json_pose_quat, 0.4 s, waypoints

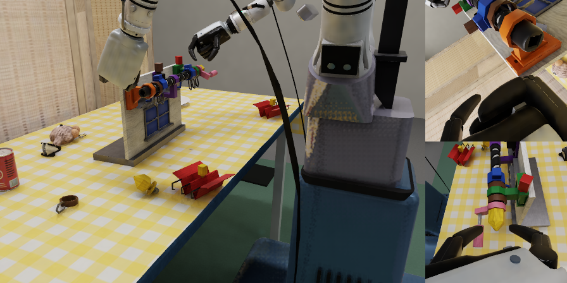R 435 -189 223, -7 71 -70, 100 2 -9, 36, tips -7 71 134, -6 129 141, -14 89 85, -32 88 81, -51 93 79. L 483 173 255, 64 -75 -18, 30 46 -83, 43, tips 14 65 135, 15 129 142, 20 86 84, 37 87 77, 55 94 72. Camera -49 878 391, 36 -86 -35, -92 -39 0
{"right": {"position": [0.435, -0.189, 0.223], "rotation": [0.305, -0.658, -0.645, -0.242], "gripper": 0.036, "thumb": [-0.007, 0.071, 0.134], "index": [-0.006, 0.129, 0.141], "middle": [-0.014, 0.089, 0.085], "ring": [-0.032, 0.088, 0.081], "little": [-0.051, 0.093, 0.079]}, "left": {"position": [0.483, 0.173, 0.255], "rotation": [0.378, -0.056, 0.766, -0.516], "gripper": 0.043, "thumb": [0.014, 0.065, 0.135], "index": [0.015, 0.129, 0.142], "middle": [0.020, 0.086, 0.084], "ring": [0.037, 0.087, 0.077], "little": [0.055, 0.094, 0.072]}}

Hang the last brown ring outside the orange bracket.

{"right": {"rotation": [0.304, -0.658, -0.645, -0.242], "gripper": 0.043, "thumb": [-0.007, 0.072, 0.134], "index": [-0.006, 0.128, 0.141]}, "left": {"position": [0.493, 0.242, 0.203], "rotation": [0.336, 0.154, 0.805, -0.464], "gripper": 0.046, "thumb": [0.014, 0.066, 0.134], "little": [0.056, 0.094, 0.073]}}
